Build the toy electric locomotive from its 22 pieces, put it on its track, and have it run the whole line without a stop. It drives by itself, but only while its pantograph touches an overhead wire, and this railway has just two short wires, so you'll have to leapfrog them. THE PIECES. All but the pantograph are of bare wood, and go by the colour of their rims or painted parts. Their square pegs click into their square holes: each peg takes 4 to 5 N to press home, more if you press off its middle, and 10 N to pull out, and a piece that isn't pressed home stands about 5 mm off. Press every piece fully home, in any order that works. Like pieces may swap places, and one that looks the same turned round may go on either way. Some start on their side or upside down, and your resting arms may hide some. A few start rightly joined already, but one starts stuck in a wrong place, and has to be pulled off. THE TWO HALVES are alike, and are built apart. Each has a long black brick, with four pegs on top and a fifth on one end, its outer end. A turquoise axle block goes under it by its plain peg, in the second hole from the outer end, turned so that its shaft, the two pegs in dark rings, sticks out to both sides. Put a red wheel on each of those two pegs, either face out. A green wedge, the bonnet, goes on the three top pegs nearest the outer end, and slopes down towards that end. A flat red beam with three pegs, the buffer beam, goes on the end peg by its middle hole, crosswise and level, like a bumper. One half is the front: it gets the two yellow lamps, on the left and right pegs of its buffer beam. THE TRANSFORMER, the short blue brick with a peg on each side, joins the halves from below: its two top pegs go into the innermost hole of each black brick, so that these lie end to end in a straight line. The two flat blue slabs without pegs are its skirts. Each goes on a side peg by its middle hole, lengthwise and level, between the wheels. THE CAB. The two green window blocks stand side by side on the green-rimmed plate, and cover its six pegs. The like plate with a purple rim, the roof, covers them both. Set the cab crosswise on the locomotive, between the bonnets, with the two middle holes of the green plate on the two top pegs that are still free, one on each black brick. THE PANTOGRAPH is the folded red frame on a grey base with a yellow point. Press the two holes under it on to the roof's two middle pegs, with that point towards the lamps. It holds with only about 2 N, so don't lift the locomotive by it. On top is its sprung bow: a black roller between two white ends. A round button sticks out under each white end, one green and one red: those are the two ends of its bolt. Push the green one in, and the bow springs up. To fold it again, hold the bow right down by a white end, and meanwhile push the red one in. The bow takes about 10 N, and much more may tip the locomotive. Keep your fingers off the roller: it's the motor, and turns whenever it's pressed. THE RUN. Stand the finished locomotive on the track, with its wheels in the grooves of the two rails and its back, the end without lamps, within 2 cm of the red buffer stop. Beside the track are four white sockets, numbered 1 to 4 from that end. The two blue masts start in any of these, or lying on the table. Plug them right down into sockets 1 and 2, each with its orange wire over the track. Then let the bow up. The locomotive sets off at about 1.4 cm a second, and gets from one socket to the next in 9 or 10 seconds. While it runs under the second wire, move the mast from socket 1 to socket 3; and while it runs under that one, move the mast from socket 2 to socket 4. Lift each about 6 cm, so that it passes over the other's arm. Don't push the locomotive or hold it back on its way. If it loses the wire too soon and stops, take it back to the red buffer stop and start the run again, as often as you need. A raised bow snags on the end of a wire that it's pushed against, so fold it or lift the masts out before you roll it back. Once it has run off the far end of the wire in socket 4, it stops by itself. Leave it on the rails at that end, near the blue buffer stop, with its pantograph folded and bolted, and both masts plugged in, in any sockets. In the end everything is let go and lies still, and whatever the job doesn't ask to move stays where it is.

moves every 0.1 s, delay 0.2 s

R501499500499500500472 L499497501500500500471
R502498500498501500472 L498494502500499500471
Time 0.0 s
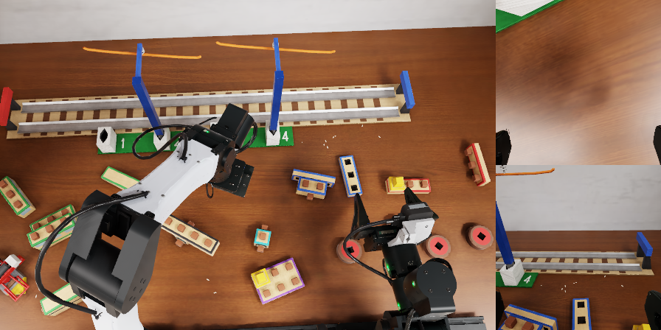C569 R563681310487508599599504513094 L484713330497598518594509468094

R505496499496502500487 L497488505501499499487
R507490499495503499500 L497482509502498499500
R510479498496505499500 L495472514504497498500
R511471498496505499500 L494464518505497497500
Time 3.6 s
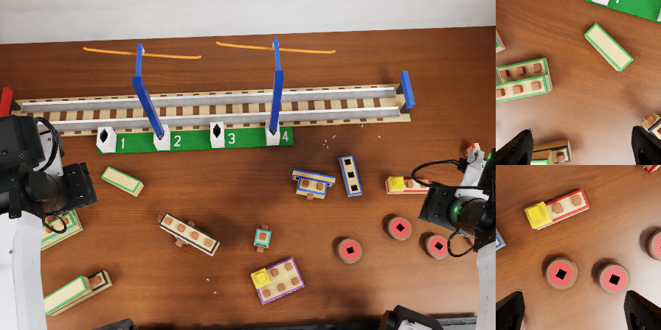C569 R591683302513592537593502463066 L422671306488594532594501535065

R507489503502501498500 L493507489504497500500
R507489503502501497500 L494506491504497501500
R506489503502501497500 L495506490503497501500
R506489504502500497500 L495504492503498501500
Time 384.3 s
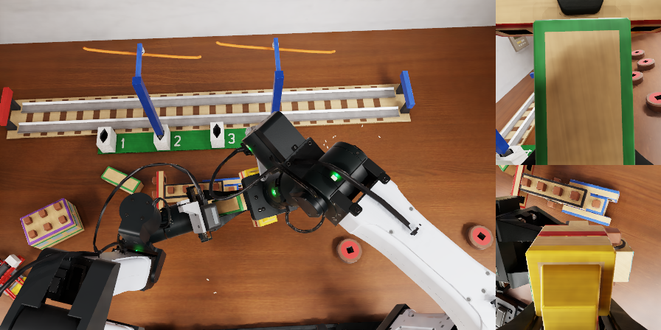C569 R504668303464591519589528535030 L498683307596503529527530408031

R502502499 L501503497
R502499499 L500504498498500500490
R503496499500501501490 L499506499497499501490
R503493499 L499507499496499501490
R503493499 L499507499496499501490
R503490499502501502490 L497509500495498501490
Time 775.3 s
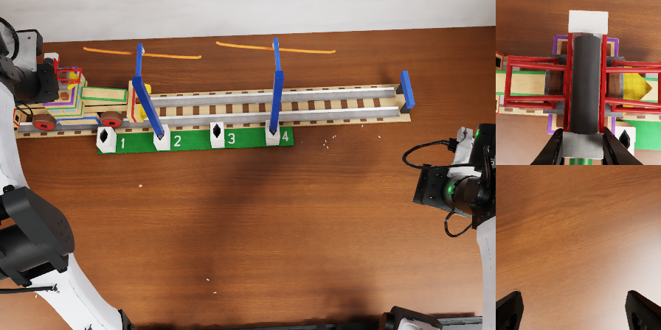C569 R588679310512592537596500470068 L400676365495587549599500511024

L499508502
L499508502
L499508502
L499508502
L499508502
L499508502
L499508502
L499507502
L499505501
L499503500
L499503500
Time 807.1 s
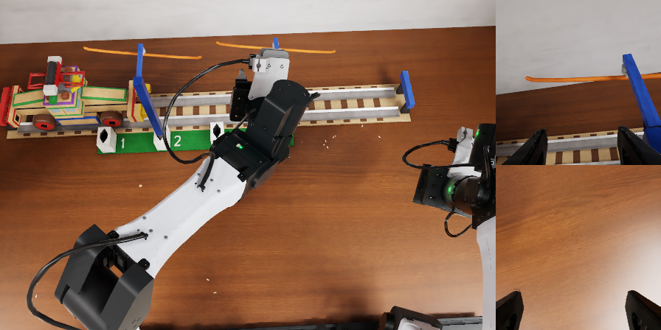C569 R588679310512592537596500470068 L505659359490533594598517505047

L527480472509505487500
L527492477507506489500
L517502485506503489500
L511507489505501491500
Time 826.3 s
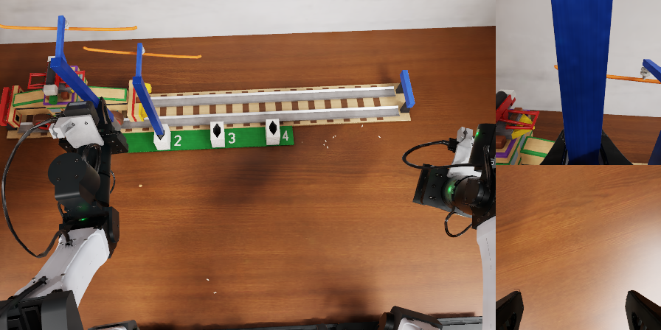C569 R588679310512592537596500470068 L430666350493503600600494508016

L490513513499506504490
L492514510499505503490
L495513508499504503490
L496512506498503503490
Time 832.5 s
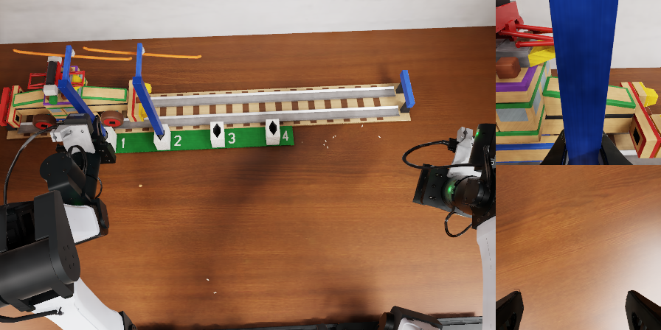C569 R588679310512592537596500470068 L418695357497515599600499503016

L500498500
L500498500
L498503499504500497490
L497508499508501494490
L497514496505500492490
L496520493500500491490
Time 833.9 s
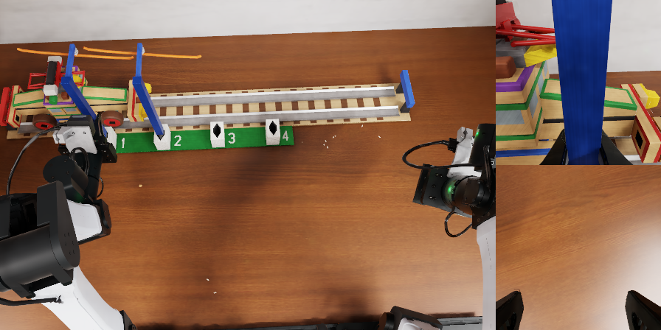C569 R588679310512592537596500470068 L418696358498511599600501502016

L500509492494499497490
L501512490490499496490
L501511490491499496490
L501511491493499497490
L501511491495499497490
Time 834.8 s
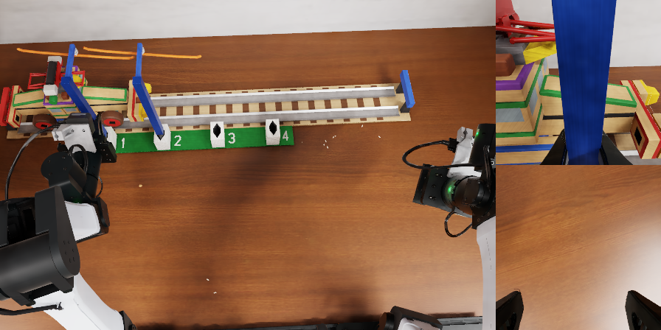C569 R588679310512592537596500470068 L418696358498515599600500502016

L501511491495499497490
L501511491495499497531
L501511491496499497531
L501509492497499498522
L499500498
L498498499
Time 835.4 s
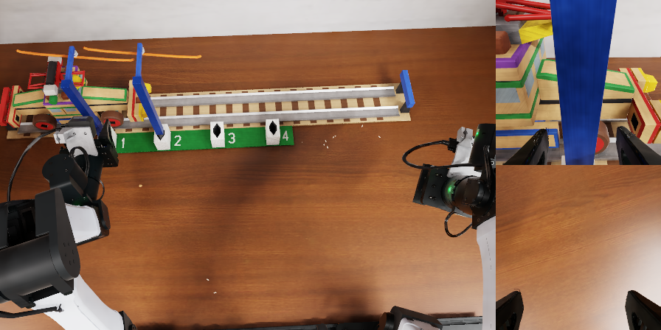C569 R588679310512592537596500470068 L418699356498520598600498503046

L498497499
L498492500506499502500
L497486500510500503500
L498491494507500502500
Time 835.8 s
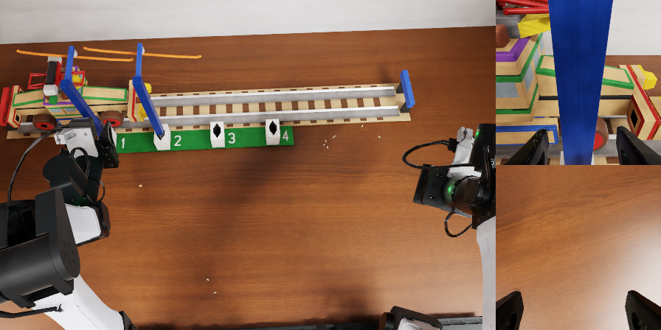C569 R588679310512592537596500470068 L418699356498520598600498503046

L499506486
L501509479
L501501477
L501494483
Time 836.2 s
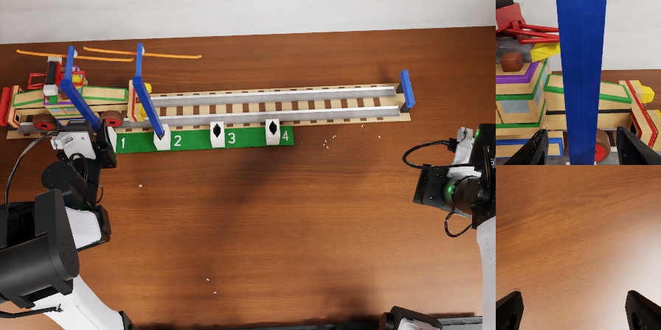C569 R588679310512592537596500470068 L418696353497513599600499503046

L502488487
L503488488502501500500
L503488488
L502489490
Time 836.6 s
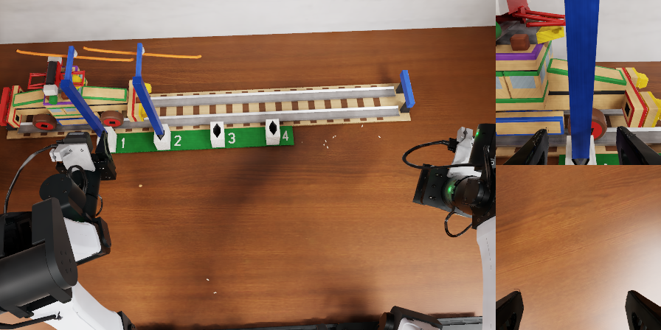C569 R588679310512592537596500470068 L418696347497514599600499504046

L502493491
L503493490499501500500
L504492489
L502489493
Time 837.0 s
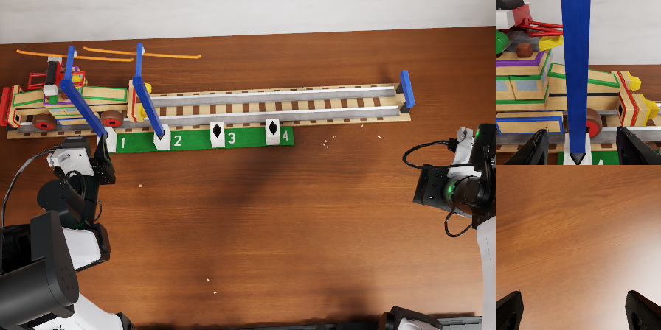C569 R588679310512592537596500470068 L419694344497514599600498504046

L501493497
hold
hold
hold
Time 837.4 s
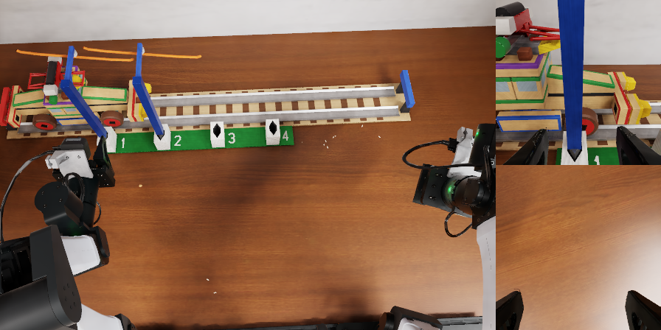C569 R588679310512592537596500470068 L420691342497515599600498503046

hold
hold
hold
hold
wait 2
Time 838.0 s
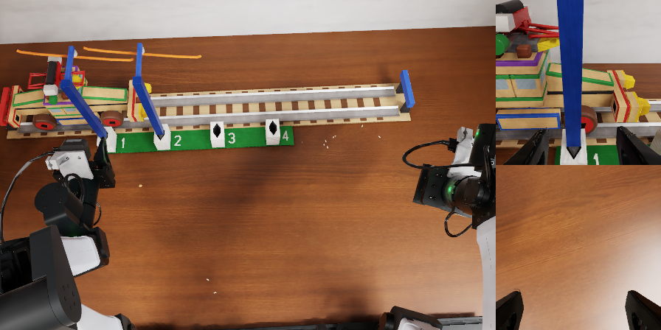C569 R588679310512592537596500470068 L420692342498515599600498503046

hold
hold
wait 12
L499497500499500499460
L499494501499500499460
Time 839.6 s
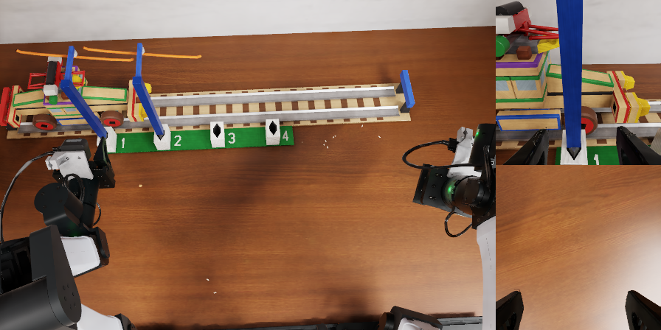C569 R588679310512592537596500470068 L420691342498514599600498503046

L499486502500500500477
L499480503
L498472505
L496465508503501501500
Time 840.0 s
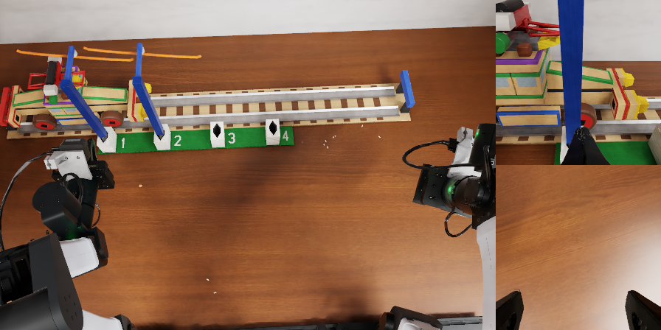C569 R588679310512592537596500470068 L420691341498517598600497503000

L490464513503505502500
L485467516502508503500
L478476518501513504500
L476481518501517504500
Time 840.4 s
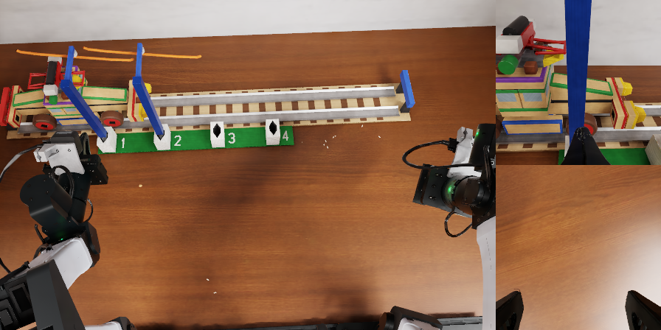C569 R588679310512592537596500470068 L418684342499519598600497502000

L472488515501521503500
L472496511500524502500
L476497506502523502500
L482495502505521502500
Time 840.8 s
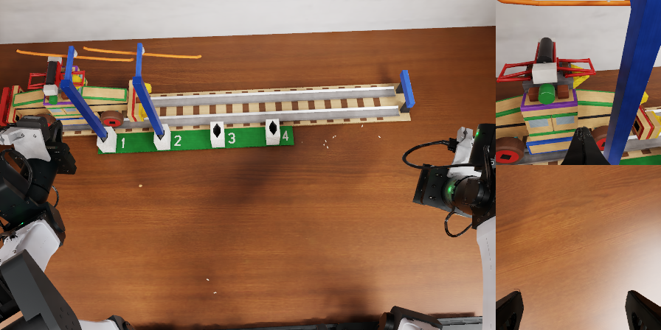C569 R588679310512592537596500470068 L406680346510521597600498490000

L491499501505517501500
L496503501503513500500
L501507507502510499500
L503508513501506500500
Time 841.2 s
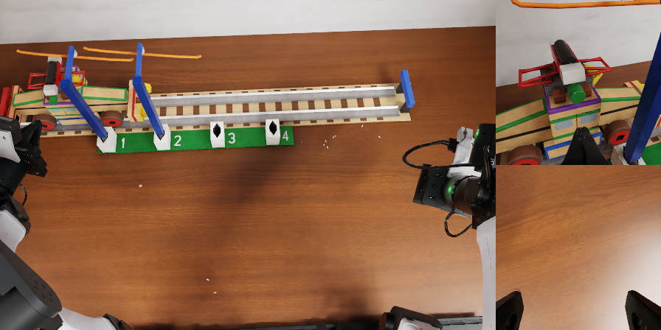C569 R588679310512592537596500470068 L397680346525519595597500475000

L503507518501504500500
L504504520
L505502520
L504502519
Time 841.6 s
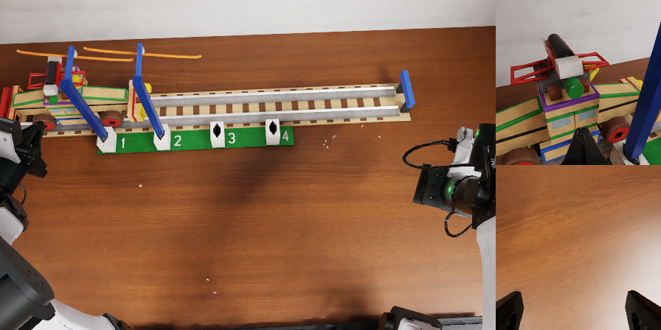C569 R588679310512592537596500470068 L397682347529517594595500470000

L501502516
L500503516
L501503516
L502503517
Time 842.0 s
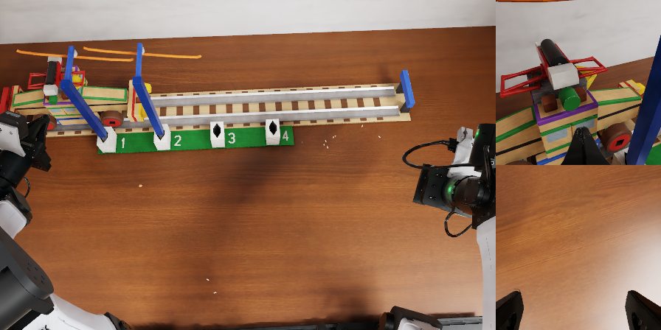C569 R588679310512592537596500470068 L399682350531517594595502468000

L501503516
L500503513
L499502511
L499502510
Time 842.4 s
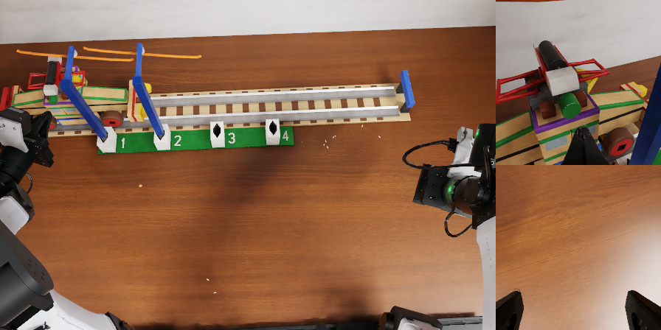C569 R588679310512592537596500470068 L400683353531517594595502468000

L500502510
L500502509
L500502509
L500502509
L500502509
L500502509
L500502507
L500501504
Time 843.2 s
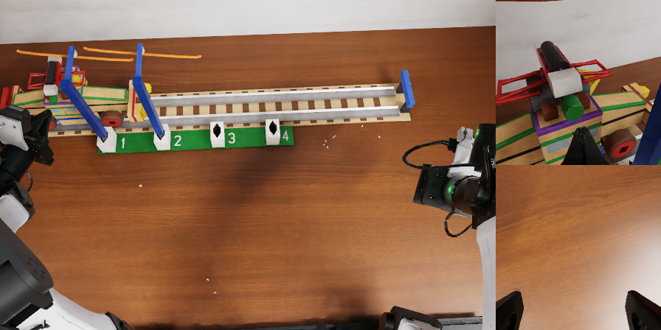C569 R588679310512592537596500470068 L399683354531517594595501468000

L500500502
hold
hold
L500500506500497501500
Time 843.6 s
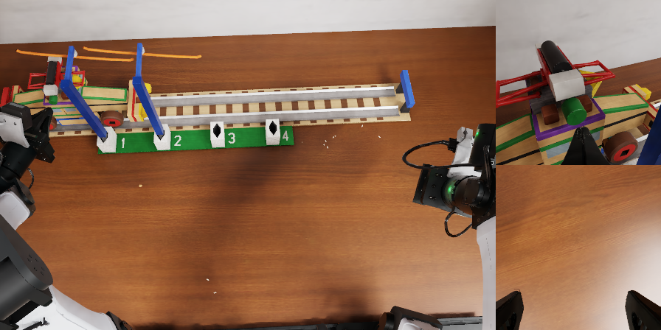C569 R588679310512592537596500470068 L399683355531517594595500469000

L499500511500495502500
L499500513500493503500
L497500513500491504500
L495500509500492503500
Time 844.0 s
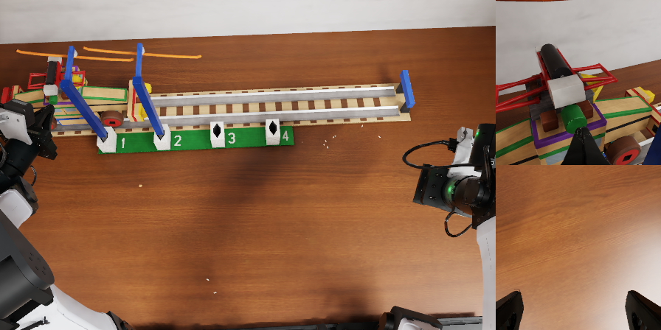C569 R588679310512592537596500470068 L400683357529517594596501471000

L495501507500493502500
L495501503500495501500
L496502501499497501500
L498503493499503498500
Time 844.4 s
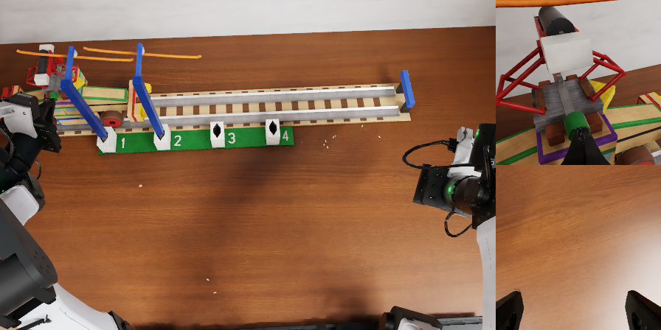C569 R588679310512592537596500470068 L400683360522517596597505477000

L499503485499508496500
L497502477499508496540
L494499472500506498540
L494496464500505499530
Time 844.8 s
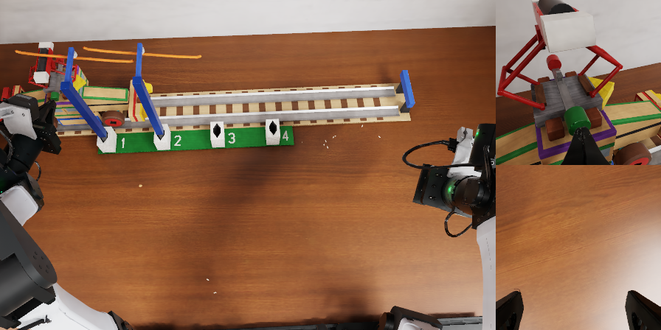C569 R588679310512592537596500470068 L400683359525518595597502474008

L497494456500505500508
L500490461502505502500
L508496468503502504500
L517508472501500503500
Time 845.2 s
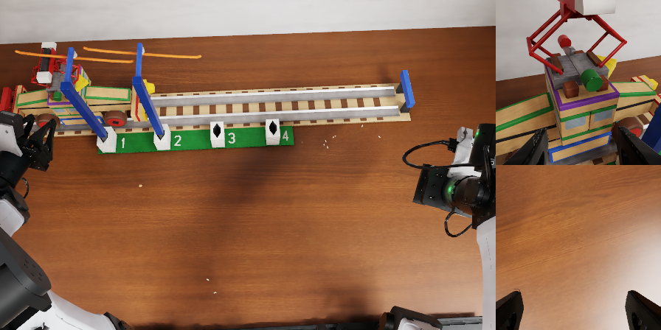C569 R588679310512592537596500470068 L395684349527519594596497473046

L523520485498495502500
L525524499498491503500
L523523506498490502500
L525527506497486499500
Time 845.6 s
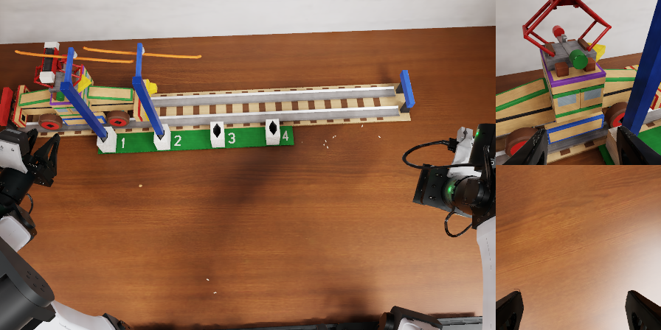C569 R588679310512592537596500470068 L399687344525519595597501474046

L525533504496482497500
L521535501495483495500
L519533499496481493500
L518527499498479493500
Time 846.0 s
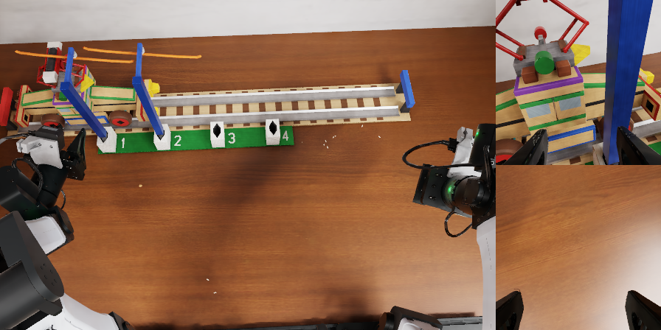C569 R588679310512592537596500470068 L411691348516516597598506483046

L512524497497482493500
L500522503496486494500
L490516508496490497500
L491511512497493498500
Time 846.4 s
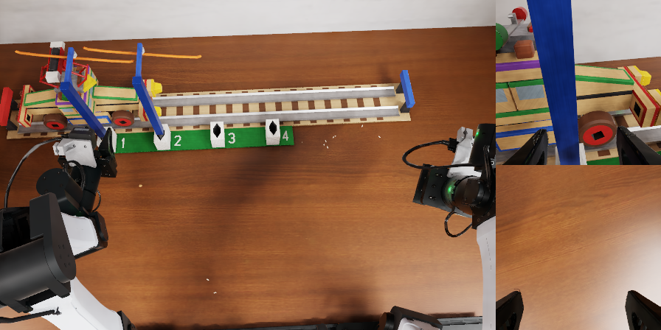C569 R588679310512592537596500470068 L420697351505514599600501495046

L495503511499496500500
L497503509
L497505508
L498506508
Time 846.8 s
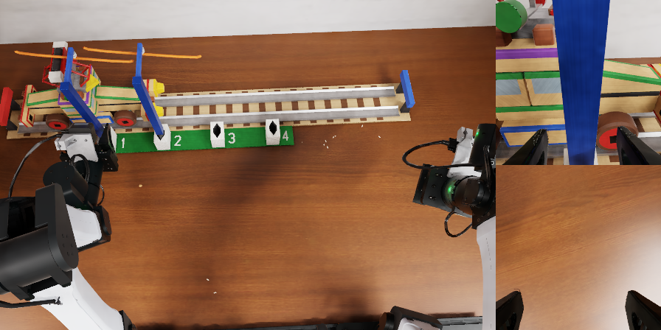C569 R588679310512592537596500470068 L418700355498516599600500502046

L499505505
L499504501499499499460
L499504499499499499460
L499503499499499500476
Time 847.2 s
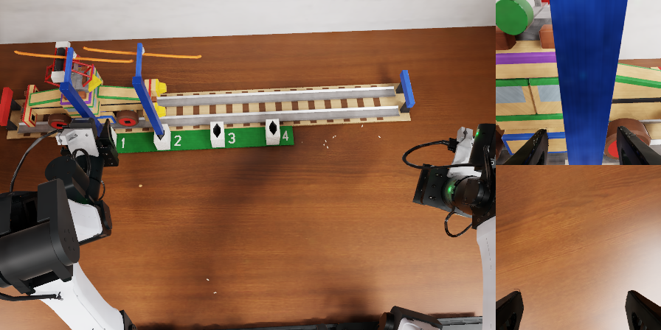C569 R588679310512592537596500470068 L418701357497516599600500503035

L499503499499499500484
L499503499499499500484
L499503499499499500484
L498498500501499500490
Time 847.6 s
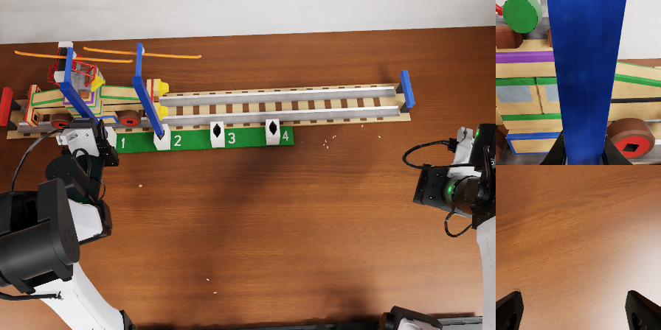C569 R588679310512592537596500470068 L418701357498516599600500502016

L498492502502499501490
L498493502
L498493502
L498493501
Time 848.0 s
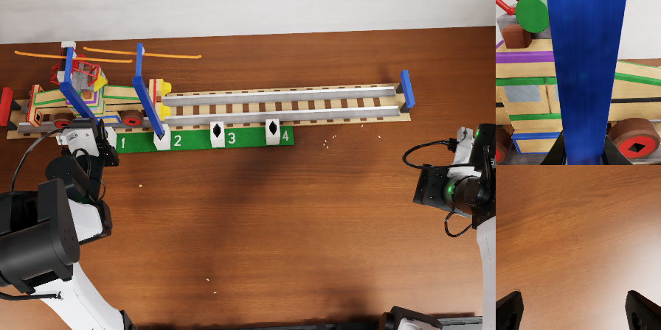C569 R588679310512592537596500470068 L418701357498516599600500502016

L498493502
L498493502
L498493502
L498493502
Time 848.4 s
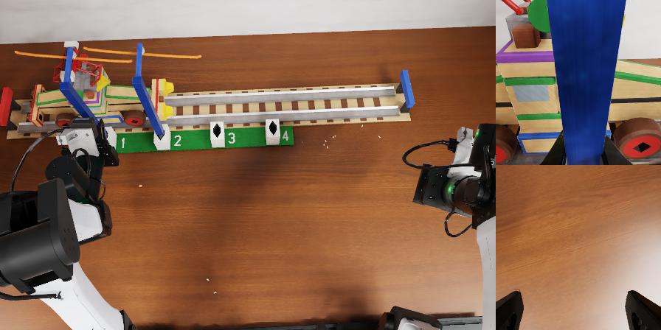C569 R588679310512592537596500470068 L418701357498516599600500502016

L498493501
L498493501
L498493502
L498493502
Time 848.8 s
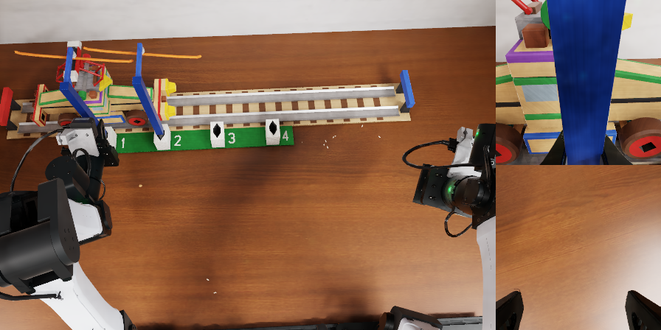C569 R588679310512592537596500470068 L418701357498516599600500502016

L498493502
L498493502
L498493501
L498493502
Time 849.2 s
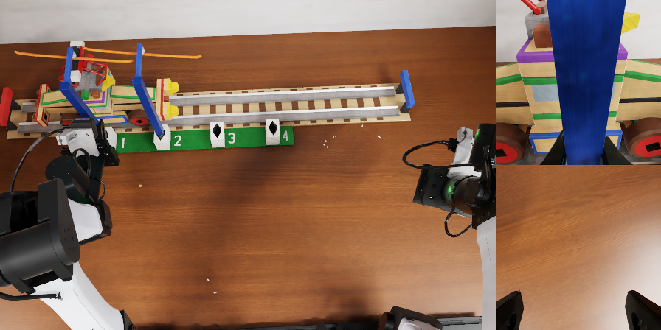C569 R588679310512592537596500470068 L418701357498516599600500502016

L498493502
L498493502
L498493502
L498493501
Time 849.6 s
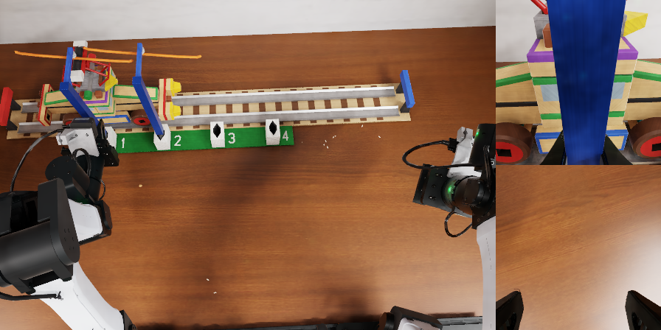C569 R588679310512592537596500470068 L418701357498516599600500503016

L498493501
L498493502
L498493501
L498493502
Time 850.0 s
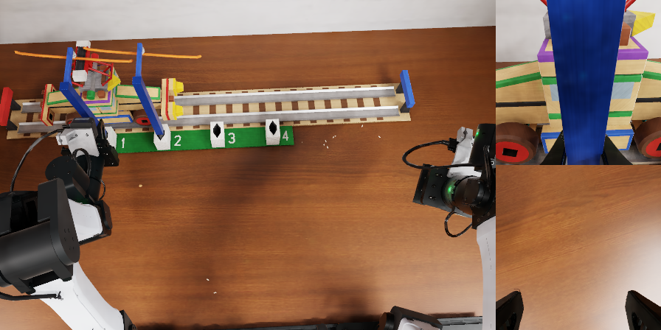C569 R588679310512592537596500470068 L418701357498516599600500503016

L498493502
L498493502
L498493502
L498493502
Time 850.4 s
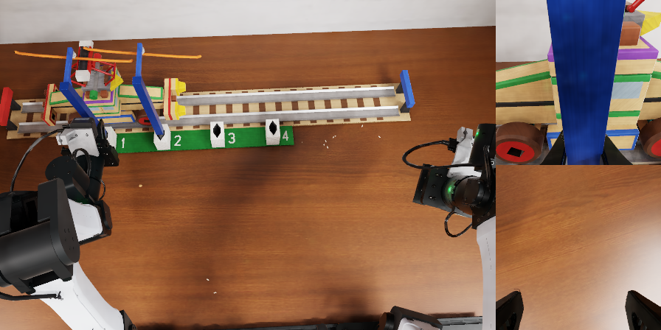C569 R588679310512592537596500470068 L418701357498516599600500503016

L498493501
L498493501
L498493501
L499487503504501501490
L500482505506502501490
L500482505506502501490
L499482505506501502490
L498464509512501504490
L497446512518501506490
L498434511519502506490
L499422509520502507490
L498423509520502507490
L498423509521501507490
L498423509522502507490
L498424509522502507490
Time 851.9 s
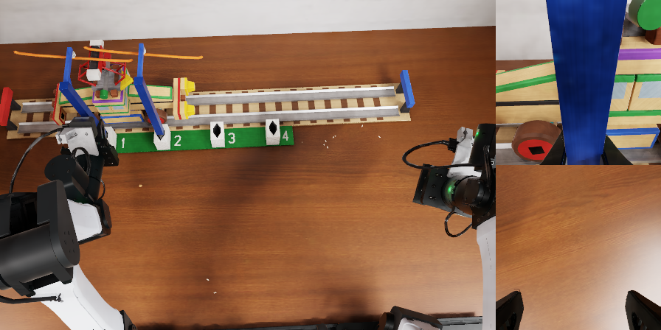C569 R588679310512592537596500470068 L418701357497518598600500503016

L498424509522502507490
L498424509522502507490
L498424509522502507490
L498424509522502507490
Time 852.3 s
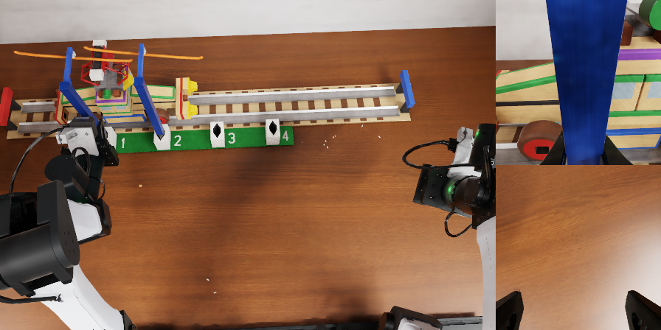C569 R588679310512592537596500470068 L418700357497518598600500503016

L499425509521502507490
L500426509521502507490
L500427509521502507490
L500427508521502506490
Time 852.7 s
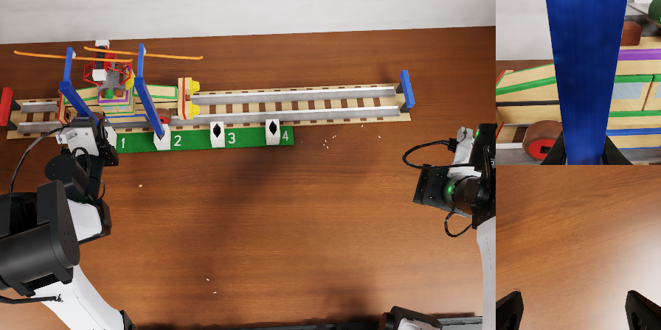C569 R588679310512592537596500470068 L418700357497518598600500503016

L499428508521502506490
L500500500500500500490
L500500500500500500490
L502525493492500498490
